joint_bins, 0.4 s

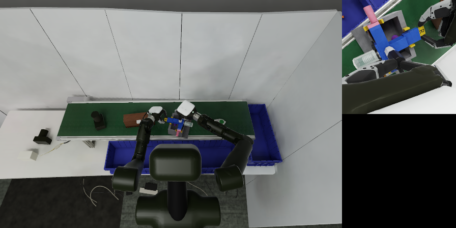R joints -42 -37 54 -13 -47 11 20, 459 -34 187, 20 25 -95, 56 76 32, 5, tips -4 132 167, -7 157 171, -15 118 112, -34 121 109, -54 124 107. L joints -25 4 -4 8 65 3 -44, 488 73 83, -12 -47 -87, 96 -26 1, 23, tips 6 130 166, 8 174 170, 20 125 109, 38 127 108, 58 129 106. Camera -161 9 1270, 51 2 -86, -1 -100 -2

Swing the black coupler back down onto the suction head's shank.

128 128 128 128 128 128 128 8 128 128 128 128 128 128 128 128 128 128 128 128 128 128 128 129 124 126 126 132 131 128 10 128 128 128 128 128 128 128 128 128 128 128 128 128 128 128
